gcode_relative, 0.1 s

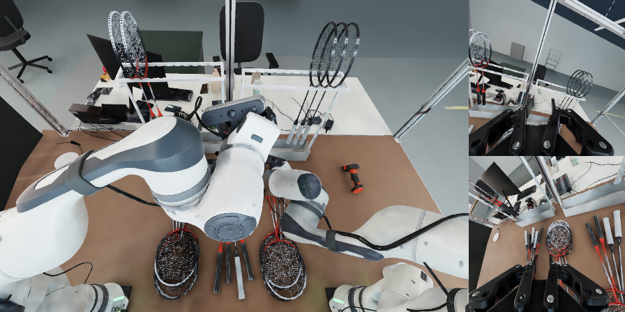R 418 -58 366, 47 41 -78, 5 -90 -44, 28. L 421 -41 748, 96 -14 -24, -5 -93 36, 47. Camera 6 8 1116, 58 -2 -81, 1 -100 3

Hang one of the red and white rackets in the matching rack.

T1 G91 G1 X-6.1 Y18.7 Z-19.8 A0.2 B2.9 C0.1 S27.6
T2 G91 G1 X-7.7 Y4.5 Z1.9 A2.0 B-4.0 C-0.4 S46.1
